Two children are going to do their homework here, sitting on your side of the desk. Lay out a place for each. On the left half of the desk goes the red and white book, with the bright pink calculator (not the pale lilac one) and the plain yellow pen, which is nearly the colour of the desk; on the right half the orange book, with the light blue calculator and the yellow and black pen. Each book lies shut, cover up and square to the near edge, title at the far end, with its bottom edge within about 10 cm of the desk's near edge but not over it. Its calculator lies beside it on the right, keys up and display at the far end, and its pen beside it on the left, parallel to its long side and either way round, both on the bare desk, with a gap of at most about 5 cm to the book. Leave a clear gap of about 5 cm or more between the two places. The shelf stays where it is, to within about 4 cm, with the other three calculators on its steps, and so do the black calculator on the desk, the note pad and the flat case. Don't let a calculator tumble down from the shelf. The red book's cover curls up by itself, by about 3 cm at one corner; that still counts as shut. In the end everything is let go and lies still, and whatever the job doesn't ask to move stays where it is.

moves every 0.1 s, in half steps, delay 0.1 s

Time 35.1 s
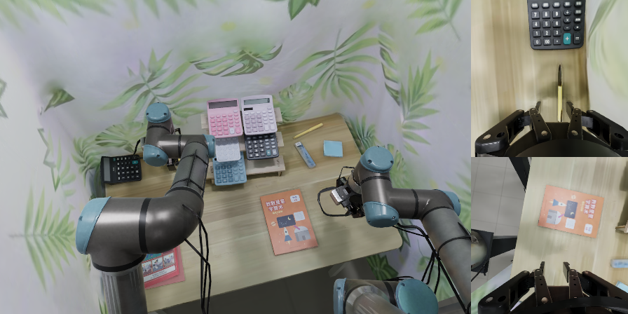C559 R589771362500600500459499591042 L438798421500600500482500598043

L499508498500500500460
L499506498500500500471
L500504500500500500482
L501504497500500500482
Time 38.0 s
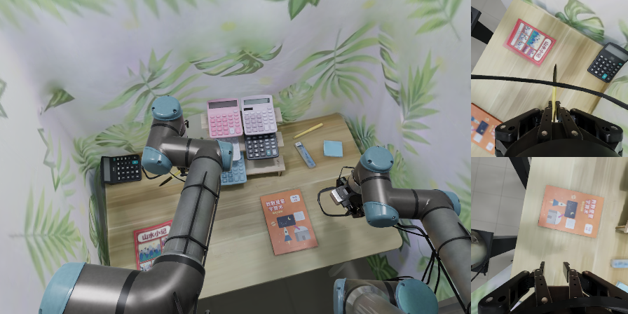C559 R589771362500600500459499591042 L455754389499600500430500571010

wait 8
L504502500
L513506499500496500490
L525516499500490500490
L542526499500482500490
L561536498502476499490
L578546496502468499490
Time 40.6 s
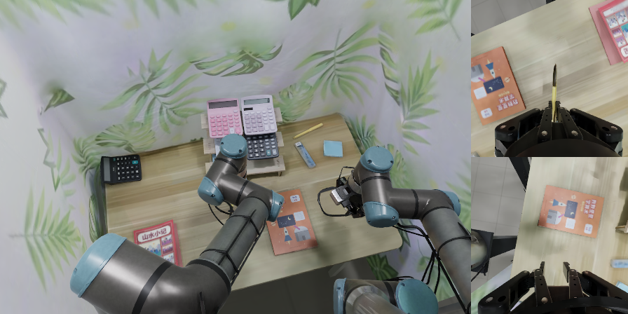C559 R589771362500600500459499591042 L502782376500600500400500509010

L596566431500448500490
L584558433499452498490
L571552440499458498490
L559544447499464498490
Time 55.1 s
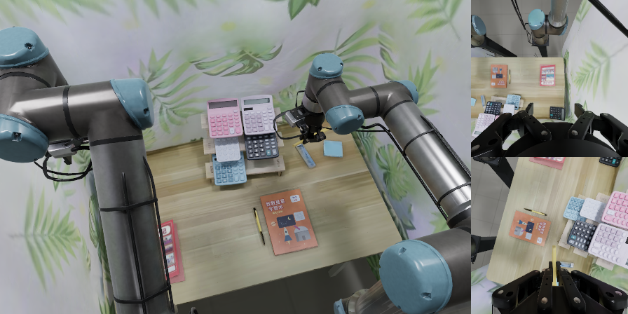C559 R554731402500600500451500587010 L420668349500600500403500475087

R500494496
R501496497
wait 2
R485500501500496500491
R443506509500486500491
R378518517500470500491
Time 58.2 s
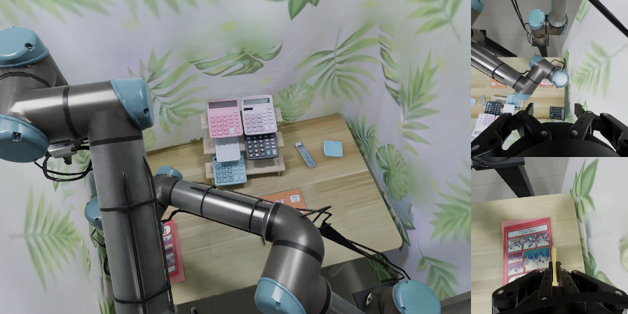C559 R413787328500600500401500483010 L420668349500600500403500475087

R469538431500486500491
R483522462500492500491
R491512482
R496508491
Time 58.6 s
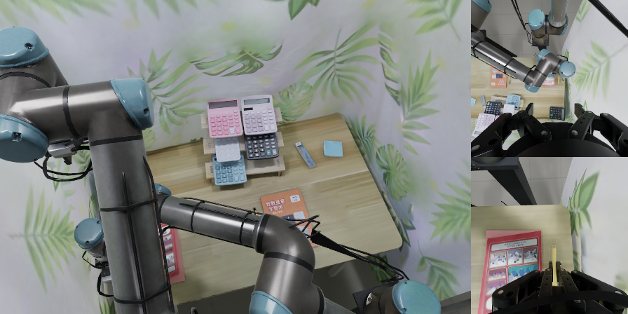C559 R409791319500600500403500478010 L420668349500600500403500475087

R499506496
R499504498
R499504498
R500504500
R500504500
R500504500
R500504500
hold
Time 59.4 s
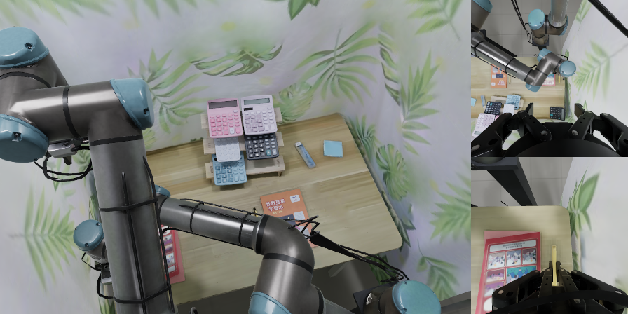C559 R409791319500600500403500477010 L420668349500600500403500475087

hold
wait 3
R500512500
R502524499
R504536500
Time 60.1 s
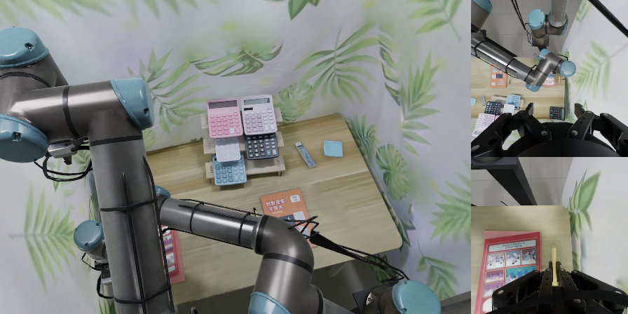C559 R409792319500600500403500477010 L420668349500600500403500475087

R506544500
R506538500
R504534500
R503528501
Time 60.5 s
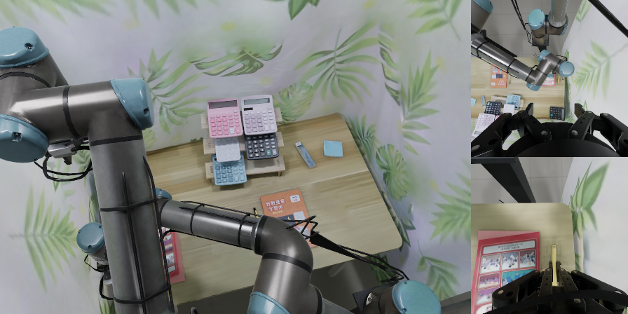C559 R409796319500600500403500477010 L420668349500600500403500475087

R503520501500500500514
R503516501500500500514
R503510501500500500514
R501506502499500498514
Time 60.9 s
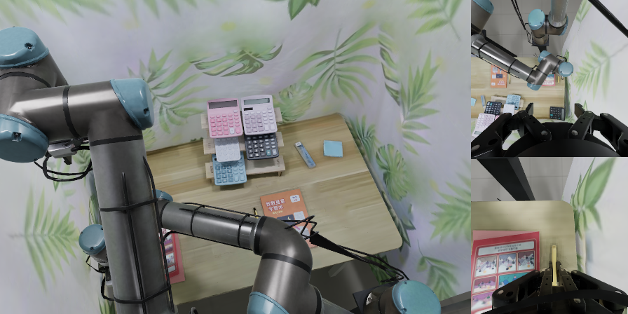C559 R409799319500600500403500477018 L420668349500600500403500475087

R501484502499500498511
R501462502
R530424512500502500507
R561392524500502500507
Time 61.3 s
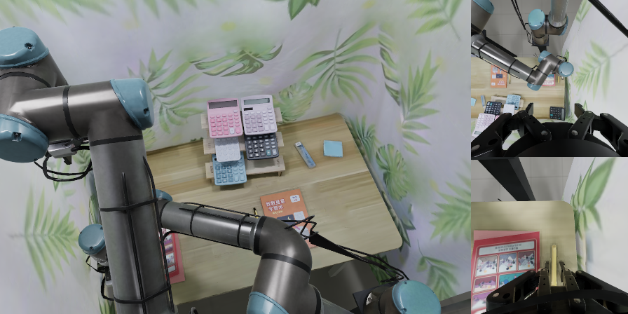C559 R410797319501600500403500477023 L420668349500600500403500475087

R587364535511514506519
R606352541520526512519
R586382533519524510515
R591380536525532514512
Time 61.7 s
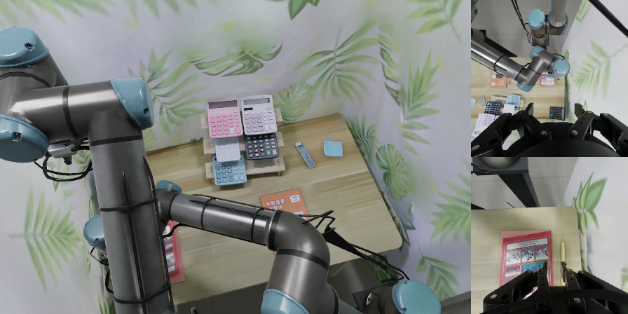C559 R420781323498600505401499483037 L420668349500600500403500475087

R596376538528538517505
R606364542531544520500
R586390533525536516500
R591384536528538517500
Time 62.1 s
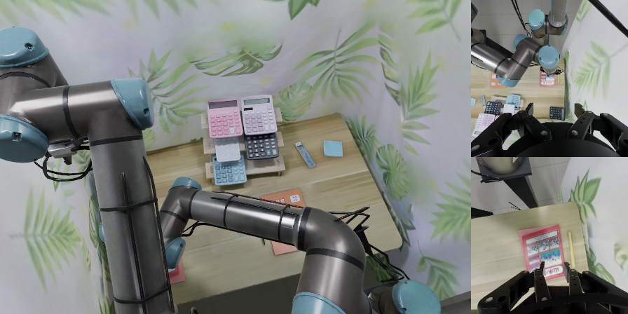C559 R431767327493598517400493498042 L420668349500600500403500475087

R566416526520528512500
R546440519514520508500
R528464511508512505500
R515480505503506503500
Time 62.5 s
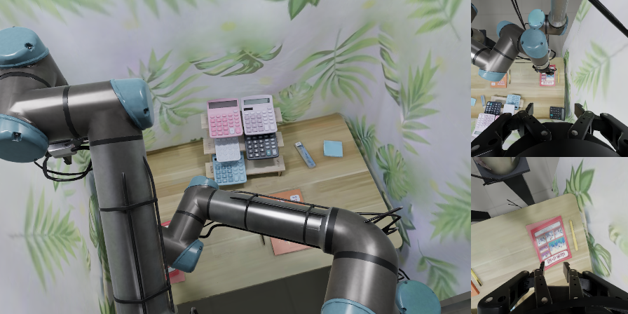C559 R438758330491596525401488508042 L420668349500600500403500475087

R508490503
R504494500
R503494501
R503496501
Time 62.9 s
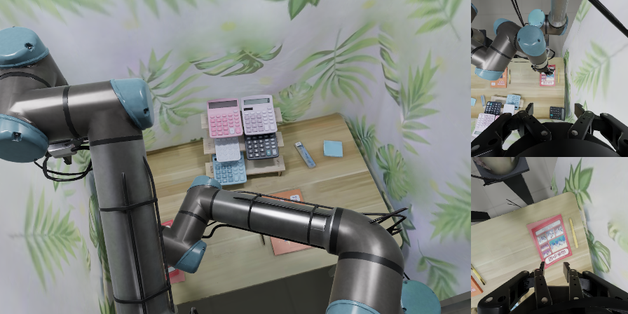C559 R439757330490596526401488509042 L420668349500600500403500475087

R503496501
R503496501
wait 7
R501504502502502499500
R504510509504506499500
R510518520506516498500
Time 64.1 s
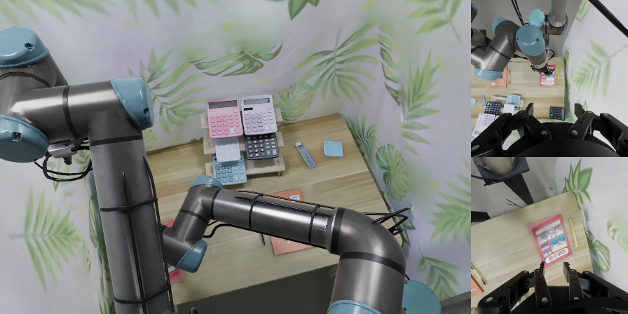C559 R439756331490596526401487510042 L420668349500600500403500475087

R519530533509526496500
R527542547513536495500
R537552563518546495500
R547560576522556496500
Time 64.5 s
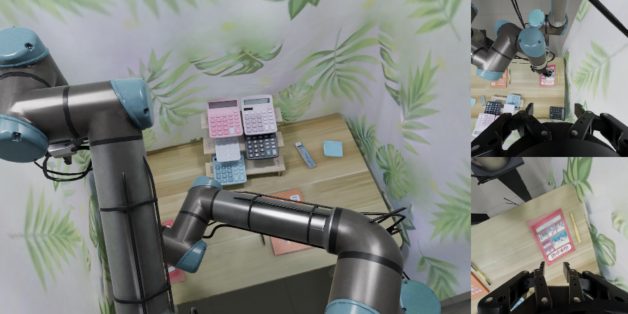C559 R442760336496595532403488523042 L420668349500600500403500475087

R555566586526564496500
R565570595532570499500
R571572601537576501500
R577572605544580502500
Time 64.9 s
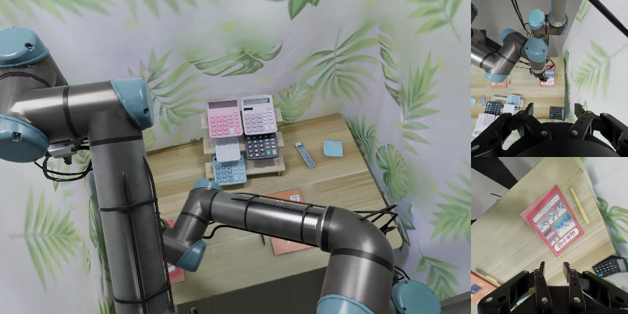C559 R448767345506591541412486545042 L420668349500600500403500475087

R583570609549582505500
R586566611554582507500
R589560609558580512500
R589554607563576514500
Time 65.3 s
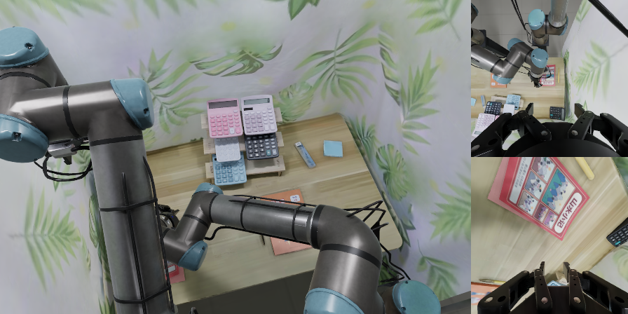C559 R458775358521581554432472568042 L420668349500600500403500475087

R588548601567572517500
R587540597569568518500
R582534590571562522500
R577528584571556524500
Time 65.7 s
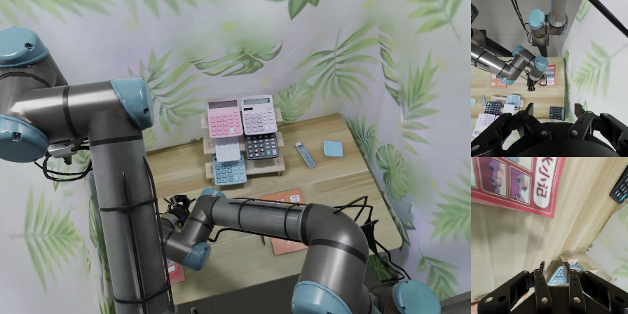C559 R469780371534566567457448574042 L420668349500600500403500475087

R573524577570550525500
R565518569568544525500
R559514563565536524500
R551510555561530524500
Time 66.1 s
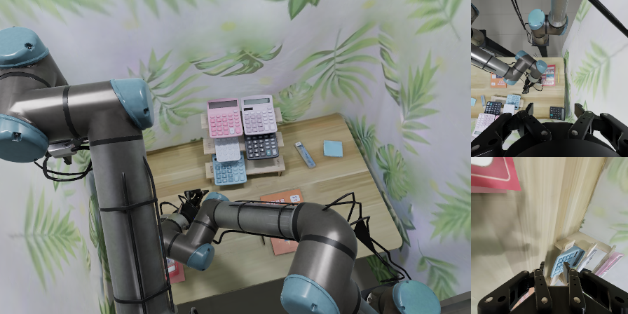C559 R478783380543550575478425562042 L420668349500600500403500475087

R544508547555524521500
R539506539548520520500
R531506531543514518500
R524504523533510513500
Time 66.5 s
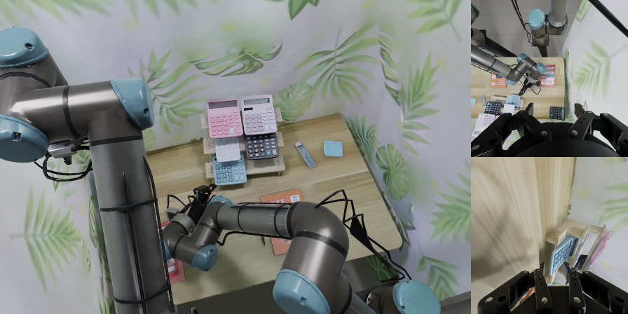C559 R483783385547536580491411545042 L420668349500600500403500475087

R517504517525506510500
R511504511516504507500
R505504507510502503500
R501504504
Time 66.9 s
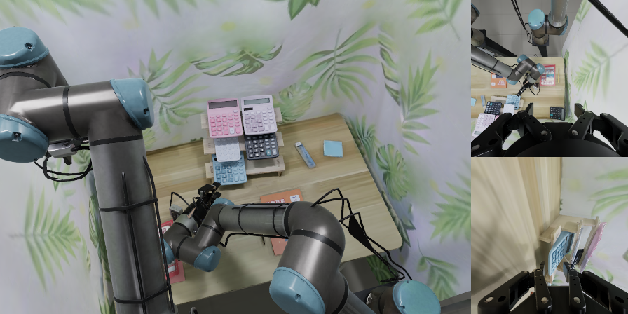C559 R485783387548530582496407536042 L420668349500600500403500475087

hold
hold
hold
hold
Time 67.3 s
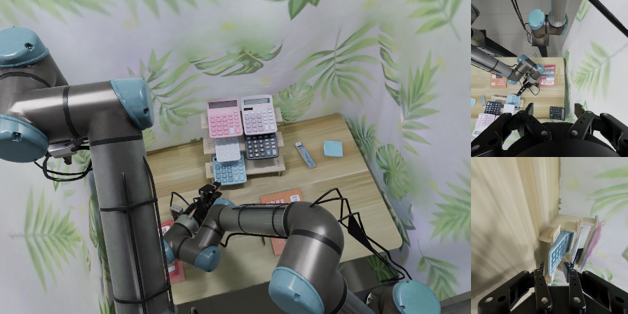C559 R485784387548529583496407535042 L420668349500600500403500475087

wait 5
R507500508
R515502518
R523504526498498501500
R523504526
R524506529
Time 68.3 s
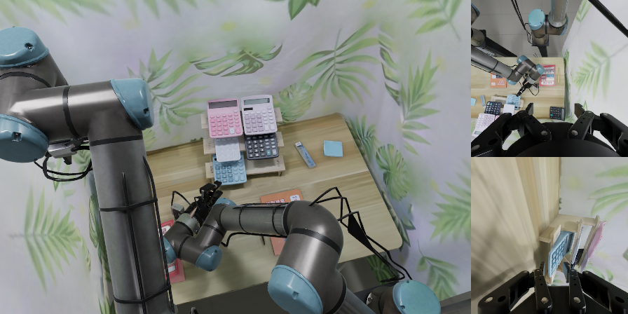C559 R486784390548529583496407536042 L420668349500600500403500475087

R523508532
R524512536
R526514539
R527516541
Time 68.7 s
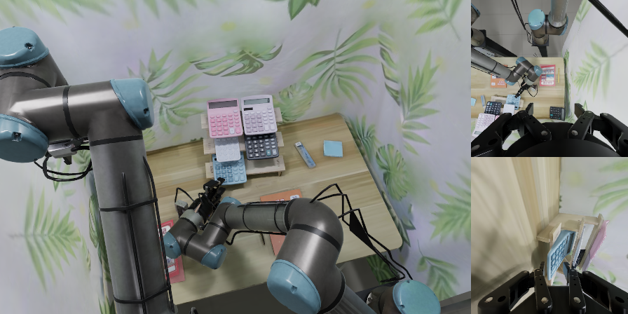C559 R489785393547530583496407536042 L420668349500600500403500475087

R523514536
R521512533
R518512530
R514508520502500499460
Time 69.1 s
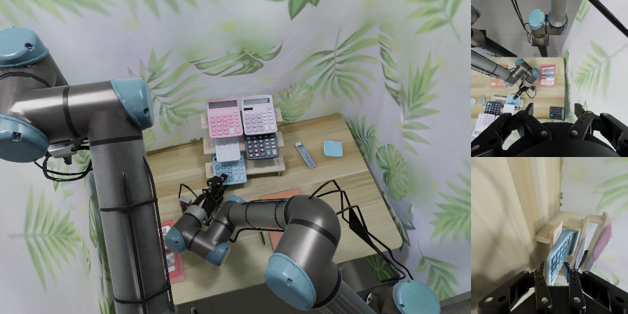C559 R492787398547530583496407536042 L420668349500600500403500475087

R510504513502500499460
R505500509500500500460
R503498503
R503494503500500500468
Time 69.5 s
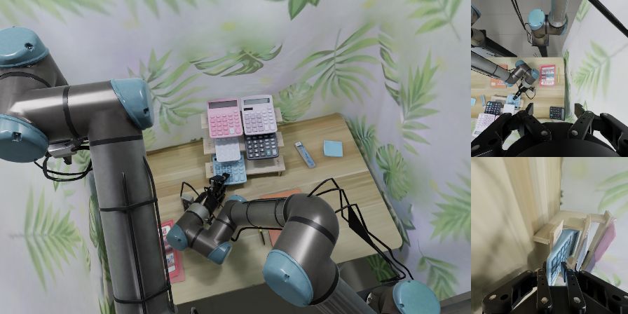C559 R492787399547529583495407535023 L420668349500600500403500475087

R503492503500500500477
R501478504500500500477
R502466506500500500478
R501454504
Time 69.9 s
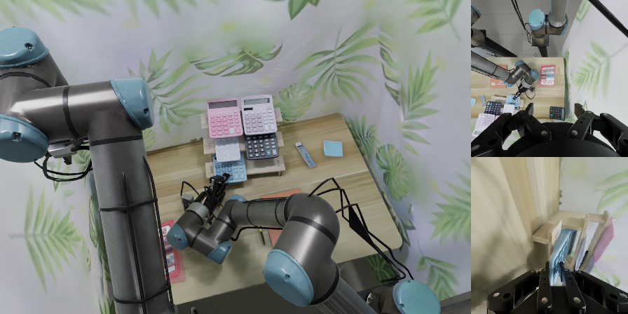C559 R492786400547529583495407535021 L420668349500600500403500475087

R501446504500500500480
R504446488500500500481
R506448472500500500483
R508460460500500500486
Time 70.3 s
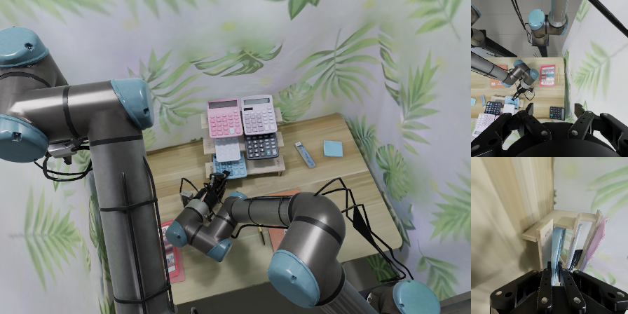C559 R493780400547529583495407535013 L420668349500600500403500475087

R507470452500500500487
R508480450500500500488
R508486450500500500488
R508490450
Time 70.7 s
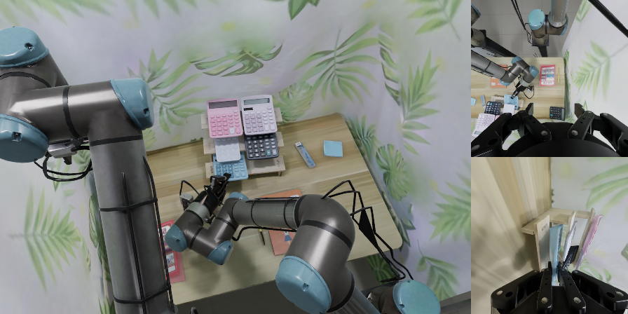C559 R494776394547529583495407535012 L420668349500600500403500475087

R510490449
R509492458
R509492458
R509494458
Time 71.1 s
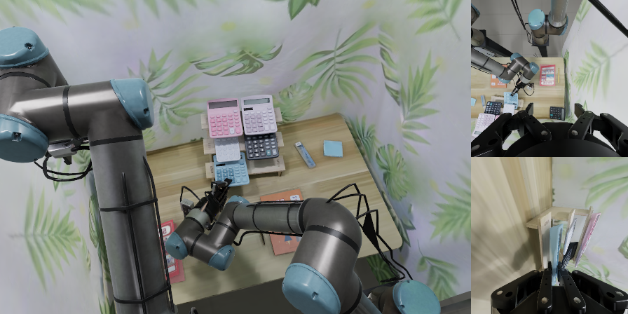C559 R495776388547529583495407535012 L420668349500600500403500475087

R509494456
R509494451
R509492451
R508492450
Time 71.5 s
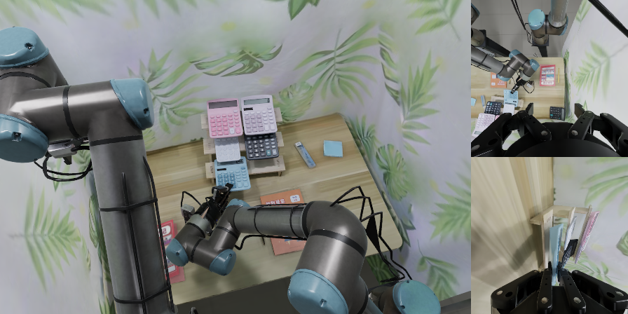C559 R496775383547529583495407535012 L420668349500600500403500475087

R508492450
R508494458
R510458438
R512422416
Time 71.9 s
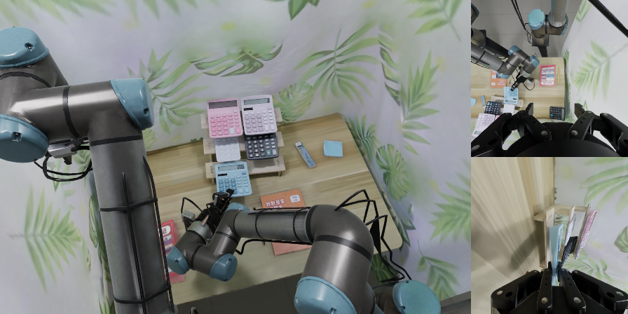C559 R497773376547529583495407535012 L420668349500600500403500475087

R529388399494498500490
R545366388487498499490
R541392413489498500490
R533424440491498499490
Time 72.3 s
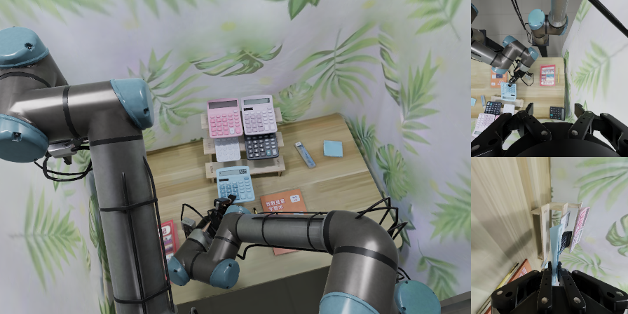C559 R500761366547531583494408538012 L420668349500600500403500475087

R520456464
R511478483
R505490492
R502496495
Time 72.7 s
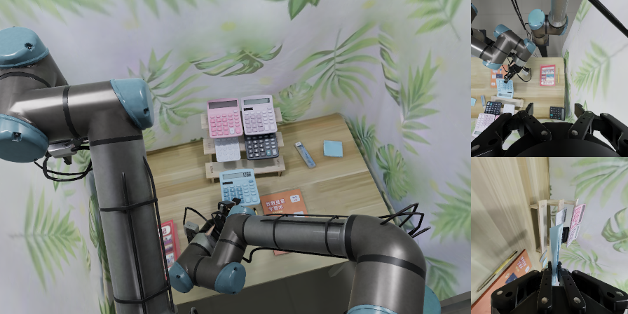C559 R502756362546533582494409540012 L420668349500600500403500475087

R503498497
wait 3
R504500500
R516502509496502500490
R535508519493504498490
R558516533489506498490
